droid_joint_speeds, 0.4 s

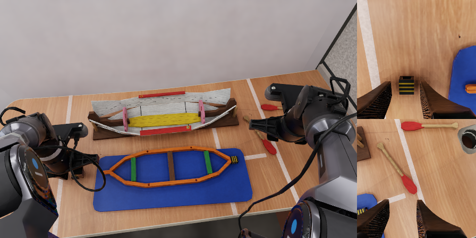R joints -28 75 -46 1 46 -10, 246 -279 121, 30 -15 -94, -30 -95 6, 33. L joints 22 98 -48 1 46 21, 253 251 20, 0 0 -100, -1 -100 0, 35. Camera -31 6 646, 56 -7 -83, -12 -99 0

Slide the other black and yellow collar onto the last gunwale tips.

[0.00, 0.00, 0.00, 0.00, 0.00, 0.00, 0.66, 0.00, 0.01, -0.01, 0.00, 0.00, 0.00, 0.66]
